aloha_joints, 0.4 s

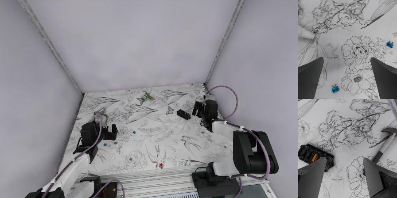R joints -6 83 36 18 7 7, 390 -362 102, 85 -21 -48, -27 -96 -5, 70. L joints -2 60 23 9 14 8, 312 255 106, 84 -29 -47, -32 -95 1, 87. Camera -93 21 824, 66 -4 -75, -9 -100 -3
[-0.043, 1.048, 0.395, 0.156, 0.249, 0.131, 1.00, -0.101, 1.442, 0.625, 0.320, 0.131, 0.125, 0.80]

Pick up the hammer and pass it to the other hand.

[-0.050, 0.997, 0.540, -0.066, 0.640, 0.326, 1.00, -0.231, 1.785, 1.251, -0.429, 0.334, 0.382, 0.59]
